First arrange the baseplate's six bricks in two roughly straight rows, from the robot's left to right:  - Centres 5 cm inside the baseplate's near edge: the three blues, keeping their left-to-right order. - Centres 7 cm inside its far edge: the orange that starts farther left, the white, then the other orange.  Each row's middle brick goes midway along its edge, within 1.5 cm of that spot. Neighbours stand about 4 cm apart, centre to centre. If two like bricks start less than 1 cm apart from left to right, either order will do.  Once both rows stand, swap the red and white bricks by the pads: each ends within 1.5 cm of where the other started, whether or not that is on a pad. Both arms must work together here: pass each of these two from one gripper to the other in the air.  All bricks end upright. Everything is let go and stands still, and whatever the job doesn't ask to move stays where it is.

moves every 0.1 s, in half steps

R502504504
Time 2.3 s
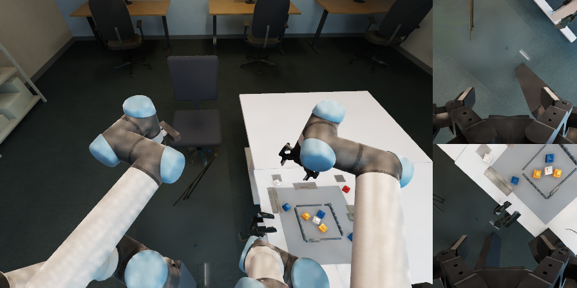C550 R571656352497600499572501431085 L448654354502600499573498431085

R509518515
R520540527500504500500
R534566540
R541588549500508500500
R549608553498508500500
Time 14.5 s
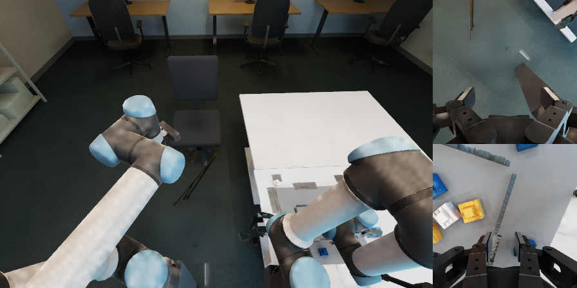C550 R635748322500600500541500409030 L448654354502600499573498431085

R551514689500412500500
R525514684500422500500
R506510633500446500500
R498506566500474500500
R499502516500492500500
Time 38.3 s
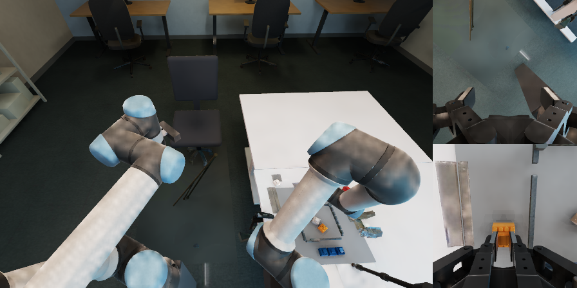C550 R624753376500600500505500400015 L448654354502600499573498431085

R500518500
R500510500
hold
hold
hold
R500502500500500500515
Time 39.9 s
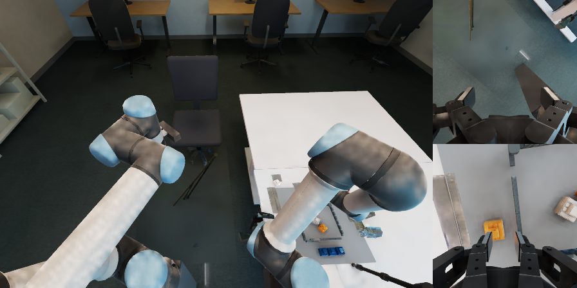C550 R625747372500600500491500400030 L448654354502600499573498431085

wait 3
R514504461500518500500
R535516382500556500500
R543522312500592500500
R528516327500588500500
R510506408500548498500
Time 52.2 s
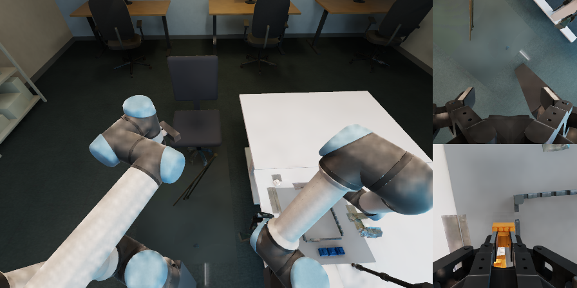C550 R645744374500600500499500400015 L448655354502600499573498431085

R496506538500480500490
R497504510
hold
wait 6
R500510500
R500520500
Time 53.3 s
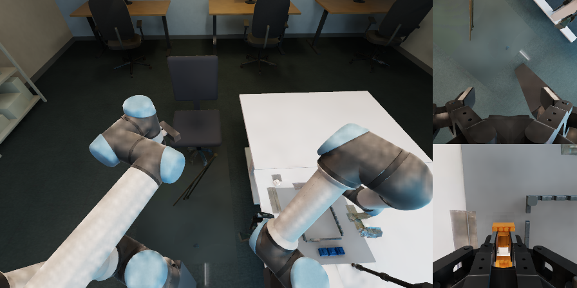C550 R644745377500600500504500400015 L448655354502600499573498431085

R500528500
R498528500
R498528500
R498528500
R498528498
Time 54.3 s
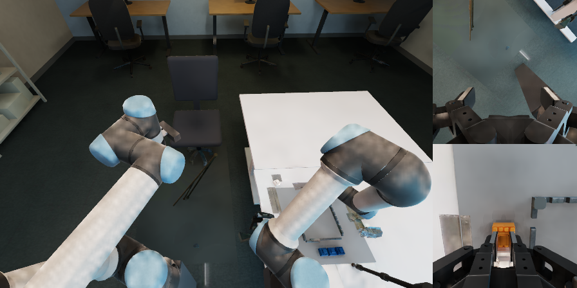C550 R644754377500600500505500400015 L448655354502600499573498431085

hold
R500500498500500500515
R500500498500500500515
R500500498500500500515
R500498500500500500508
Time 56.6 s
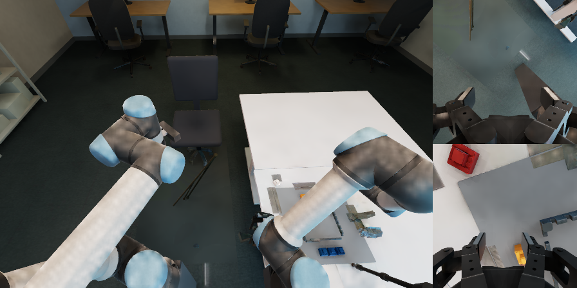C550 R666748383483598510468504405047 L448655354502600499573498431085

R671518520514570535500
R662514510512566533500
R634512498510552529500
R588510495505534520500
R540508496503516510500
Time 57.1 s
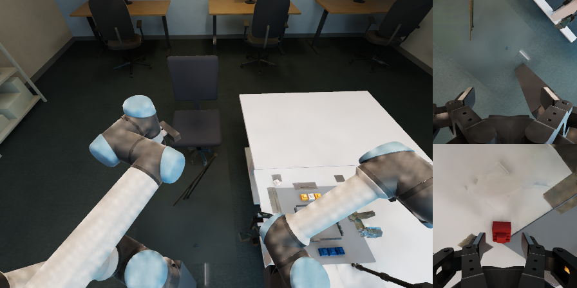C550 R696750384471592527433500426047 L448655354502600499573498431085

R508506500500506504500
R500504500
R498504500
R498504500
R498506500
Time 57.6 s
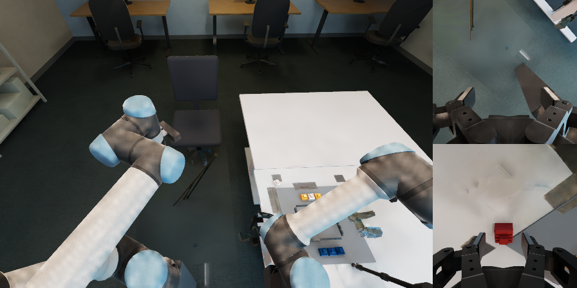C550 R696750384470591528431500427047 L448655354502600499573498431085

R498504500
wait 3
R496510504
R494518506
R492526508
R492526508
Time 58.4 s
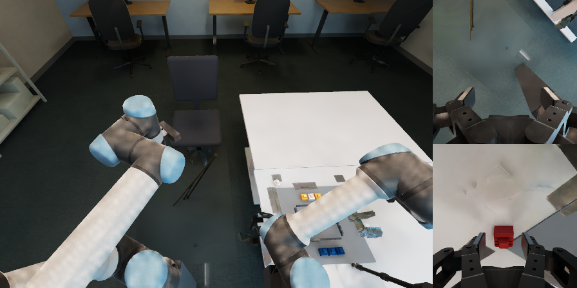C550 R695753385470591528431500427047 L448655354502600499573498431085

R489526509
R489526509
R489526509
R490526507
R492518506
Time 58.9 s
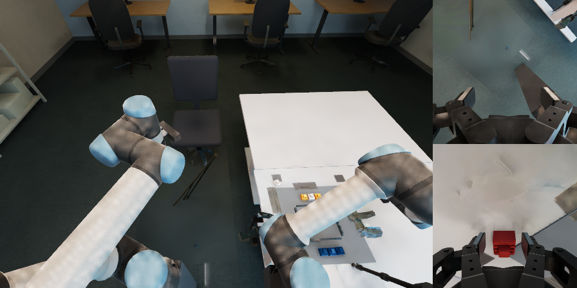C550 R694759387470591528431500427047 L448655354502600499573498431085

R494510502
R498502502
hold
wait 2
R498500502500500500460
R498500500500500500460
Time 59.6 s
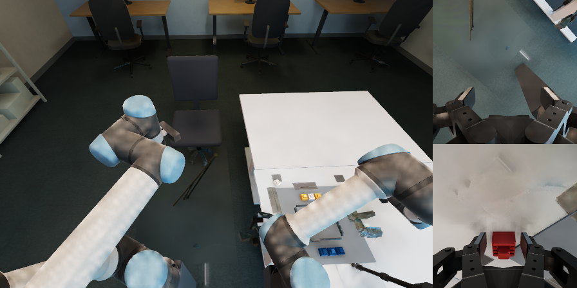C550 R693759387470591528431500427038 L448655354502600499573498431085

R500500500500500500460
R500498500500500500470
R500494500500500500471
R500492500500500500471
R500466500500500500471
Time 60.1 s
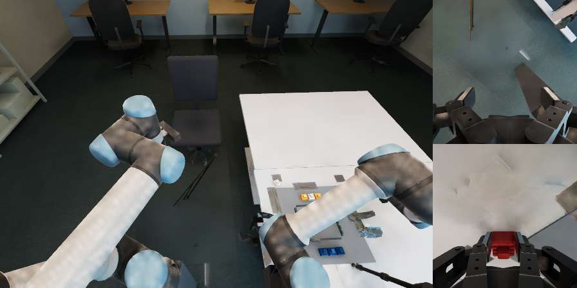C550 R693759387470591528431499427029 L448655354502600499573498431085

R500444500
R476420503
R449416507
R453440507
R480470505
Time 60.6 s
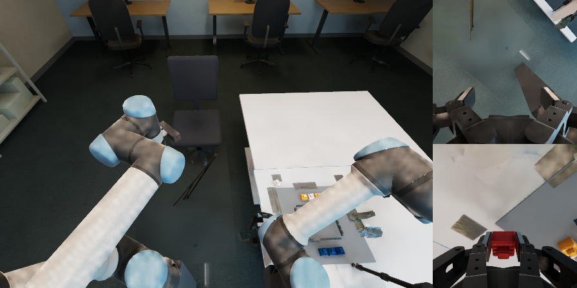C550 R686745388470591528431499427029 L448655354502600499573498431085

R500494500
R500496500
R500496500
R502496500
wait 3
R483500511500492498490
R438500538500472498490
R369502572498444496490
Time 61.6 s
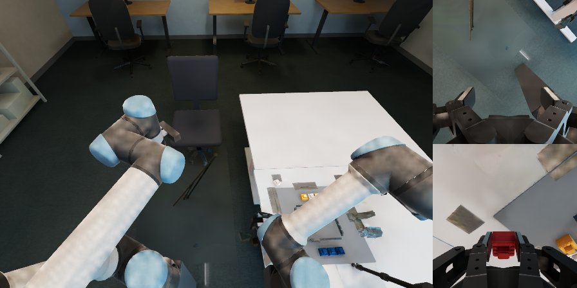C550 R680745392468591525439500421029 L448655354502600499573498431085

R306502595498418496490
R262502596498400496490
R241500583500390500490
R242498561498392502490
R263496536498402504490
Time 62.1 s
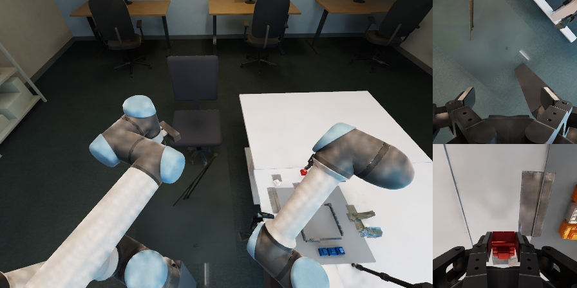C550 R627745410461592495511500401029 L448655354502600499573498431085

R311496517498420502490
R378498505500446502490
R446500499500476500490
R486500497500494500490
hold
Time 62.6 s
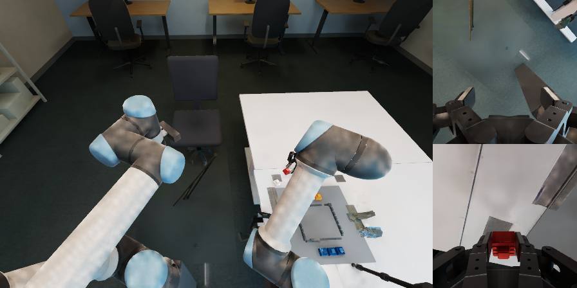C550 R607744412463591484541500409029 L448655354502600499573498431085

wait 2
L506500506
L523502525502502498500
L549504555504504496500
L579510587508506494500
L608516611510508493500
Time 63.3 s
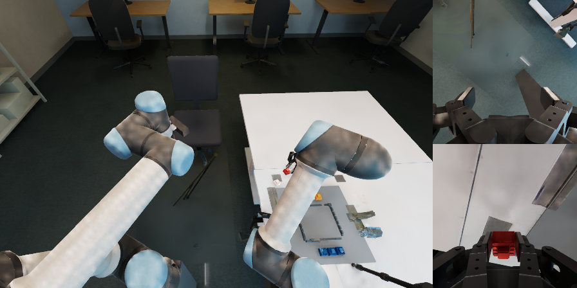C550 R607744412463591483541500409029 L457656365504600502571499429085

L635526628513512491500
L662538638513514489500
L686554641515514487500
L710570639515514487500
L727588630515516485500
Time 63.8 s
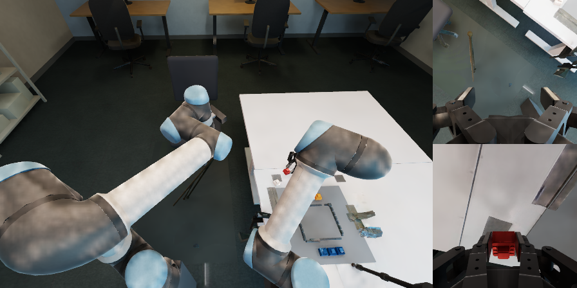C550 R607744412463591483541500409029 L496667395514598512563501422085

L740606615513516483500
L743622593513516481500
L744636569513516483500
L738646546511518483500
L725654524511516483500
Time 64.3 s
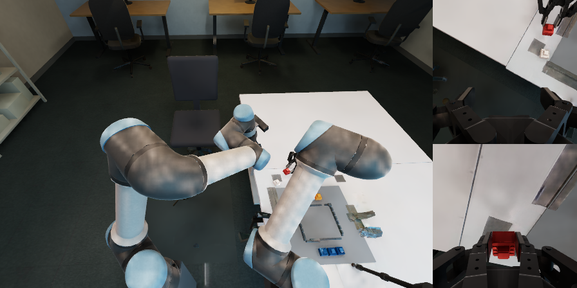C550 R607744412463591483541500409029 L550696413529594519552501415085

L706654502509516483500
L685650483509514483500
L658640473505514484500
L630626468505512486500
L602606466503510490500
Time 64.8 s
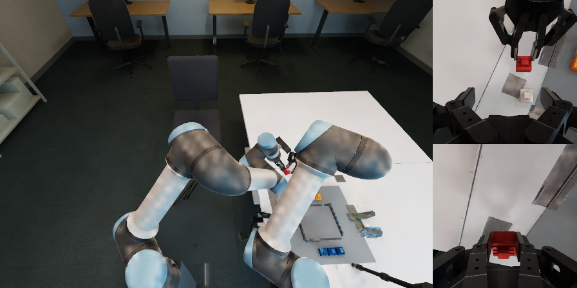C550 R607744412463591483541500409029 L587727409542588521543500410085

L574580470502506492500
L545550479502504494500
L521522489
L508506496
hold
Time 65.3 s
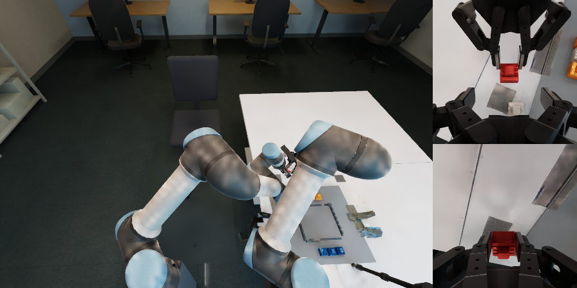C550 R607744412463591483541500409029 L594735406546586521541500409085

hold
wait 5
L506508500500500500462
L512516503500500500462
L518522505500500500464
L518520505500500500480
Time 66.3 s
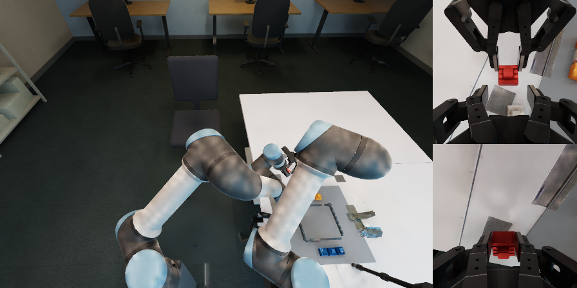C550 R607744412463591483541500409029 L596738407546586521541500409049

L516520505500500500495
L514522505
L514524505
L514524505
L510514505
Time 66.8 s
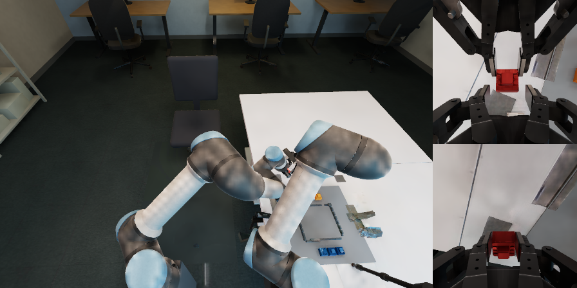C550 R607744412463591483541500409029 L599743408546587520541500409047

L504506502
hold
L500500500
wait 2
L500500500500500500460
L500500500500500500460
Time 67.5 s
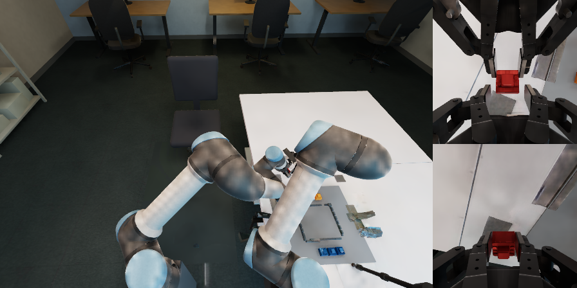C550 R607744412463591483541500409029 L600744408546587521541500409037

L500500500500500500460
L500500500500500500470
L500500500500500500471
L500500500500500500471
R500500500500500502518
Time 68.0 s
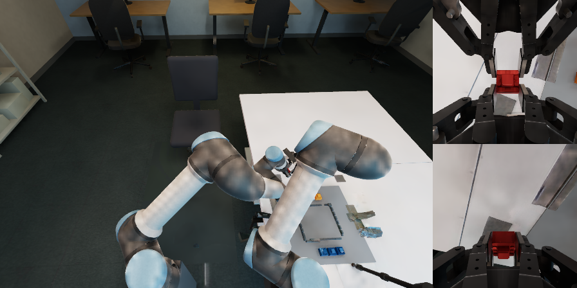C550 R607744412463592483541500409029 L600743408546586521541500409029

R500500500500500502518
R500498500500500502518
R500498500500500500511
R500496502 L500510500
R502496502 L500520500
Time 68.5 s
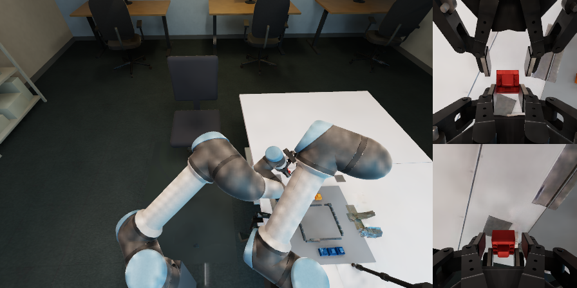C550 R606744411463591483541500409047 L600744408546587521541500409029

R502494502 L500528500
R504494502 L500526500
R504494502 L500526500
R504496502 L500524500
R504496502 L500526500
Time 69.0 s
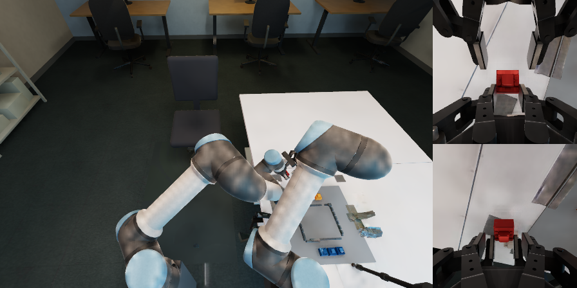C550 R607743412463591483541500409047 L599751408546587521541500409029

R504498502 L502526500
R504498500 L502526502
L502526502
L500524502
L500526502
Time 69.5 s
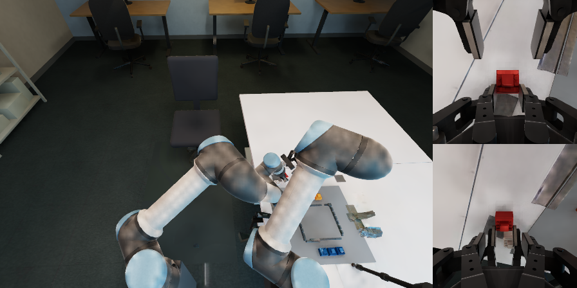C550 R607743412463591483541500409047 L599757408546587521541500409029

L500516502
L502508502
hold
hold
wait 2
L500500502500500500518
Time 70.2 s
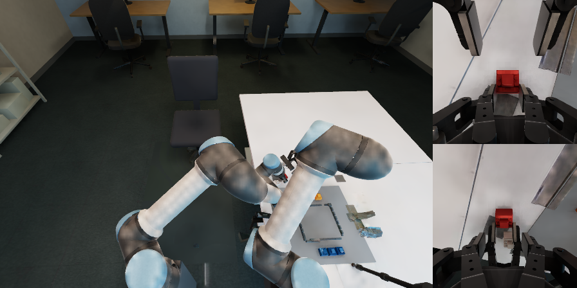C550 R607743412463591483541500409047 L600758408546587521541500409029

L500500502500500500518
L500500500500500500518
L498498500500500500511
L494492498
L490484495
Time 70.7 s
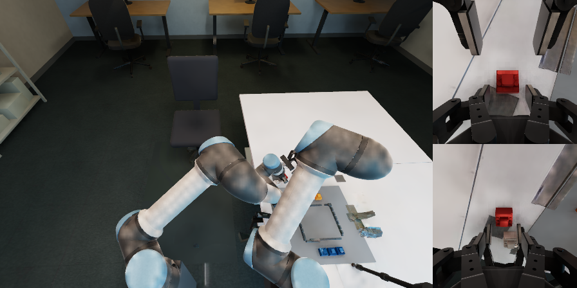C550 R607743412463591483541500409047 L599758407546587521541500409047

R508480504 L469462478
R514462507 L452446463
R521444511 L435432448
R523442511 L435430446
R517460509 L456450463
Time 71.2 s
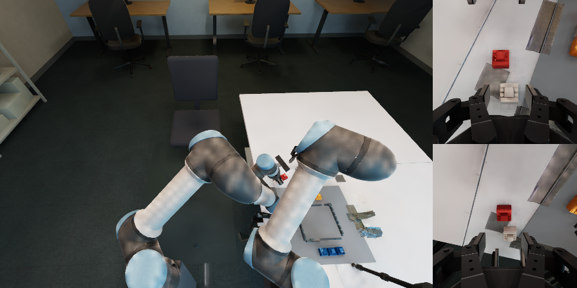C550 R611734413463591483541500409047 L588747399545587520541500409047

R508482504 L483474483
L502492500
L502494500
L502496500
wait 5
L500510500
L500520500
L500530500
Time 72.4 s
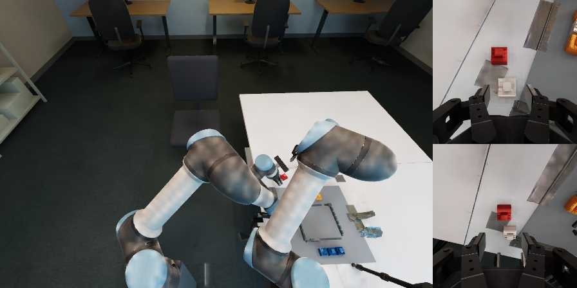C550 R611733414463591483541500409047 L587747398546586521541500409047

L500532500
L500534500
L498536500
L498538500
L498538500
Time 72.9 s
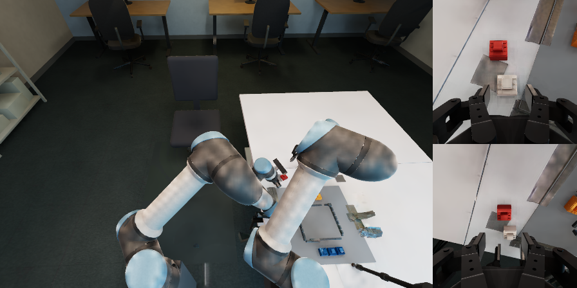C550 R611733414463591483541500409047 L587753398546586521541500409047

L500536500
L500536500
L500526500
L498518500
L498508500
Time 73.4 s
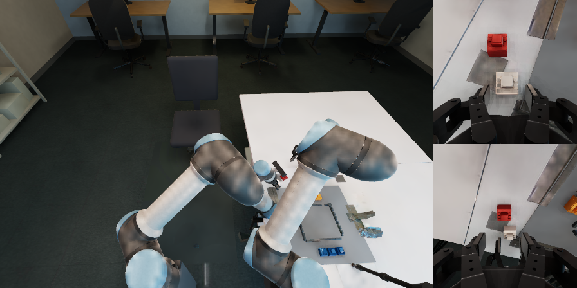C550 R611733414463591483541500409047 L587758398546586521541500409047

L498508500
L498508500
L498508500
L498506500498500500460
L500502500500500500460
L500502500500500500460
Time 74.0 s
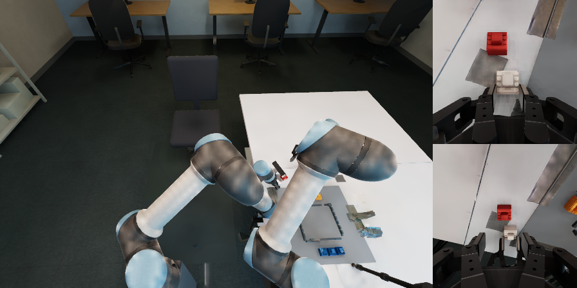C550 R611733414463591483541500409047 L587758398546586521541500409029

L498500502500500502470
L498492500498500500471
L498482500500500500471
L525456520
L550436541
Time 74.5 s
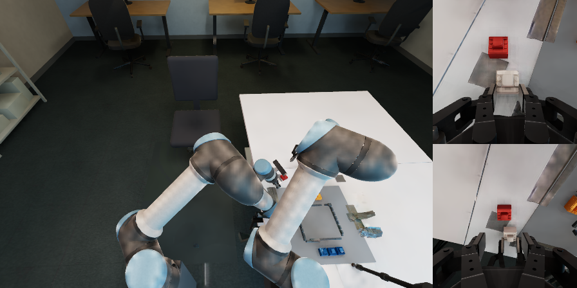C550 R611733414463591483541500409047 L589755399546587521541500409029

L573422556
L573422560
L548446541
L521472519
L498494500
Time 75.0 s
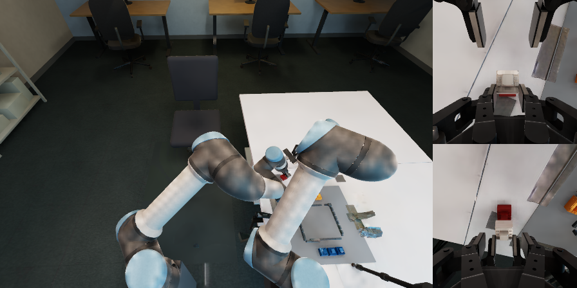C550 R611733414463591483541500409047 L600744408546587521541500409029

L500494502
L500494502
L500494502
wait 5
R498510498
R494518498
R490526495
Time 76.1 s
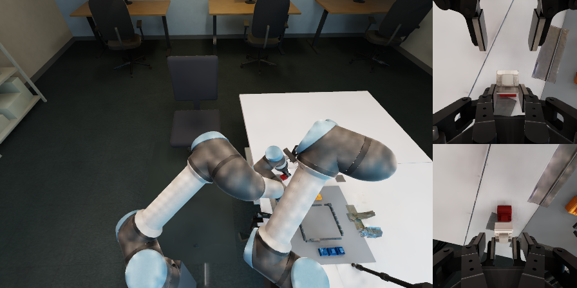C550 R611734414463592484541500409047 L600743408546586521541500409029

R488530495
R488532493
R488534493
R487534491
R487534491
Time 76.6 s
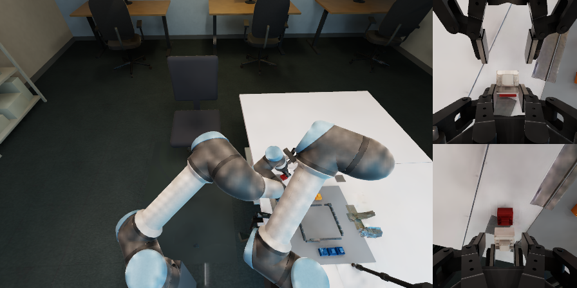C550 R609740413463592484541500409047 L600743408546586521541500409029

R487534491
R487532491
R489526491
R492516494
R494510496
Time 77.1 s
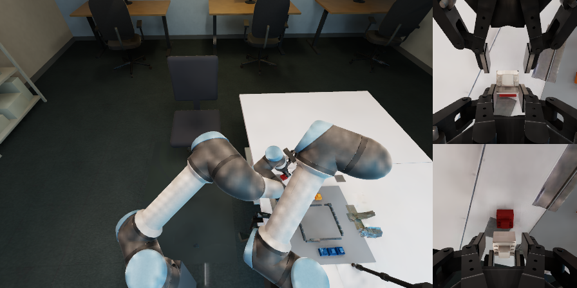C550 R607743412463592484541500409047 L600743408546586521541500409029

R496510496
R496510496
R496510496
R498506496
R498504498500500500460
R500502498500500500460
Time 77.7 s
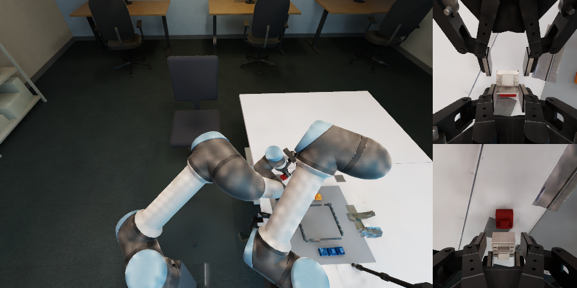C550 R607744412463591483541500409038 L600743408546586521541500409029

R500500500500500500460
R500500500500500500470
R500500500500500500471
R500500500500500500471
R500500500500500500471 L500500500500500500518
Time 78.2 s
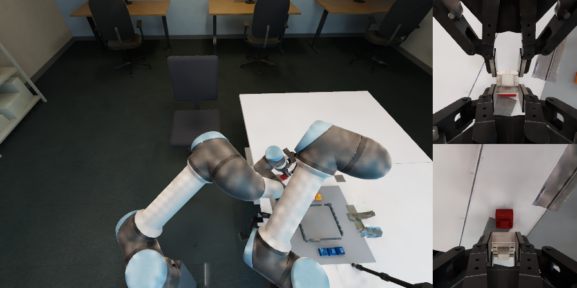C550 R607745412463591483541500409029 L600743408546587521541500409029

L500500500500500500518
L500498500500500500518
L500498500500500500511
R506492502 L496492498
R512486505 L492488496
